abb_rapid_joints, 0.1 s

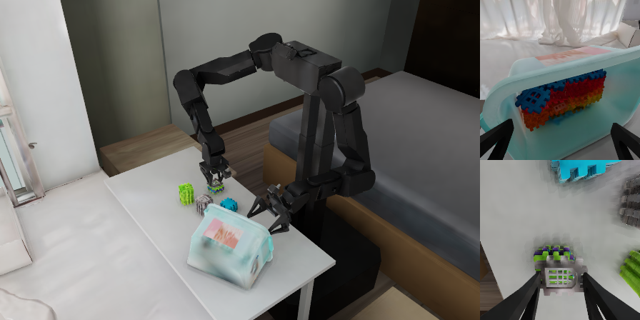R joints -67 26 105 -94 -60 14 67, 359 -73 57, 0 1 -100, 100 1 0, 46. L joints -9 -13 10 111 14 -5 -32, 414 296 139, 94 -1 -33, -2 -100 -2, 99. Camera 1037 1097 1081, -47 -68 -56, -83 56 0
T_ROB_R: MoveAbsJ [-67.4,25.7,105.3,-94.4,-60.1,13.6,66.7], vmax, fine, tool0;
T_ROB_R: g_MoveTo 46.1;
T_ROB_L: MoveAbsJ [-9.3,-12.8,9.8,110.6,14.5,-5.0,-32.5], vmax, fine, tool0;
T_ROB_L: g_MoveTo 99.3;

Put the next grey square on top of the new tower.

T_ROB_R: MoveAbsJ [-66.1,26.6,106.1,-94.7,-58.7,13.4,65.5], vmax, fine, tool0;
T_ROB_R: g_MoveTo 35.9;
